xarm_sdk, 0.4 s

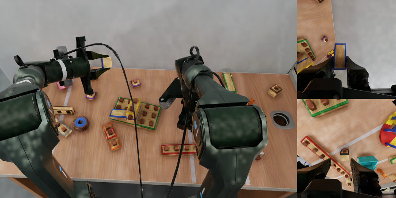R 274 -155 69, -11 -20 -97, 86 -50 0, 53. L 402 138 177, 65 -64 -41, 61 12 78, 31. Camera -112 -31 712, 58 3 -81, 6 -100 0
right.set_servo_cartesian([273.9, -154.9, 68.7, 179.8, 13.4, 59.6])
right.set_gripper_position(449)
left.set_servo_cartesian([402.3, 138.5, 177.0, 117.6, 27.8, 59.1])
left.set_gripper_position(264)

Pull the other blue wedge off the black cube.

right.set_servo_cartesian([280.9, -157.4, 64.0, 180.2, 14.9, 63.8])
right.set_gripper_position(458)
left.set_servo_cartesian([402.1, 138.5, 176.9, 117.6, 27.8, 59.0])
left.set_gripper_position(0)
